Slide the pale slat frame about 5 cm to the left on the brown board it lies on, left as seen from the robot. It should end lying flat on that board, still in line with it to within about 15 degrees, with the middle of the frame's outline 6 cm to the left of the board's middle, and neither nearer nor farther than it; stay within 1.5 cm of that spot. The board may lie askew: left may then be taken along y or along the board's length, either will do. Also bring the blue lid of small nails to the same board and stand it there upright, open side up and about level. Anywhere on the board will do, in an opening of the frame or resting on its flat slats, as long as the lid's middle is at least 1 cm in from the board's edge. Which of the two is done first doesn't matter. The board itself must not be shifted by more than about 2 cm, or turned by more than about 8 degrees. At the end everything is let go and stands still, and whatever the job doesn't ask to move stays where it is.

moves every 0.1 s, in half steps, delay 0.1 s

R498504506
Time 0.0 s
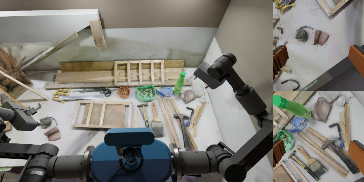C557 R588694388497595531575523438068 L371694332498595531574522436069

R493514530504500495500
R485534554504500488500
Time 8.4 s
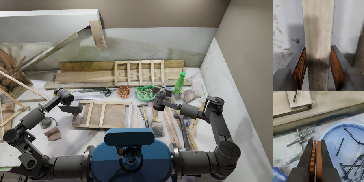C557 R549772431518574564596499474002 L390771376499600499600501495022

L500500500500500500479
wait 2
R500490500 L488500499
R500480500 L480500497
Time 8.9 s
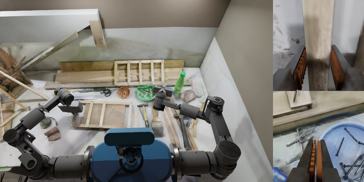C557 R549772431518575564596499474002 L389771376499600499600501496022

R500478500 L480500497
R500484500 L486500499
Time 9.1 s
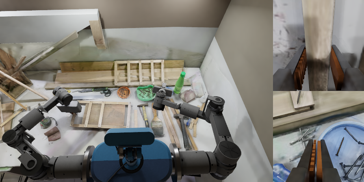C557 R548771430518575564597500474002 L387771376499600499600501496022

R500486500 L486500499
R500484500 L486500499
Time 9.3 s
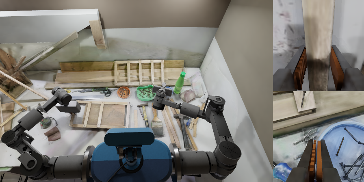C557 R548769430517575564597500474002 L386771375499600499600501496022

R497484500 L486500499
R497488500 L487500501
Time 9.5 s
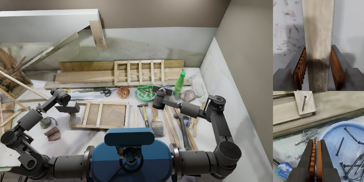C557 R548768430517575564596500474001 L384771375499600499600501495022

R497488500 L488500499500498500490
R497488500 L490500500
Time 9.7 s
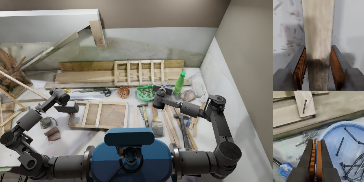C557 R548766430518575564596500474001 L383771375499600499600501496022

R499490502 L490500500
R500492500 L491500498
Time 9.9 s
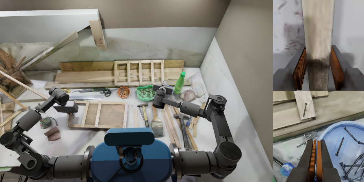C557 R548765430518575564596500473001 L382771375499600499600501496022

R498492499 L493500500
R497492500 L494500501
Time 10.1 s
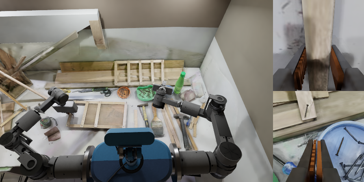C557 R548764430518575564596500474001 L381771375499600499600501496022

R497494500 L494500501
R500494500 L493500500
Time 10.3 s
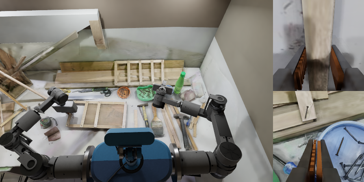C557 R548764430518575564596500473001 L380771375499600499600501496022

R498494499 L494500498
R497494500 L496500499
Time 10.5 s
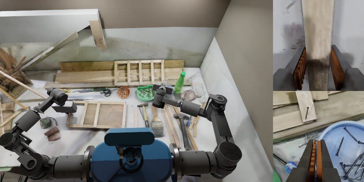C557 R548763430518575564596500473001 L379771375499600500600501496022

R499494502 L496500499
R500494500 L496500499
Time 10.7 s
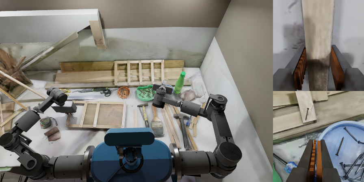C557 R548763430518575564596500473001 L379771375499600500600501496022

R498494499 L496500499
R497494500 L494500501
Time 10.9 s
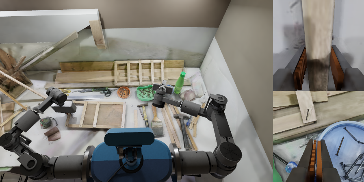C557 R548762430518575564596500473001 L378771375499600500600501496022

R499494502 L494500501
R500496500 L496500499
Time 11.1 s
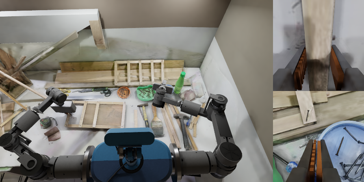C557 R548762430518575564596500473001 L378771375499600500600501496022

hold
R499496502 L497500500
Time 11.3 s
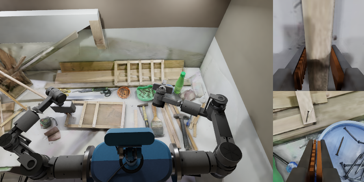C557 R548762430518575564596500473001 L378771375499600500600501496022

R499494502 L497500500
R498494499 L496500499
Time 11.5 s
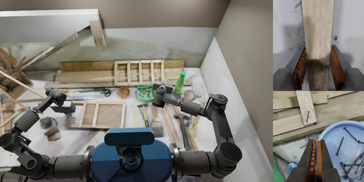C557 R548761430518575564596500473001 L377771375499600500600501496022

hold
hold
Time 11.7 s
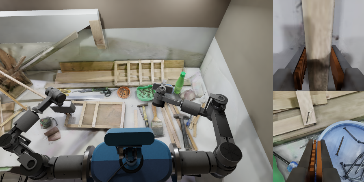C557 R548761430518575564596500473001 L377771375499600500600501496022

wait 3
R459500485499486502499
R363496439497452500499
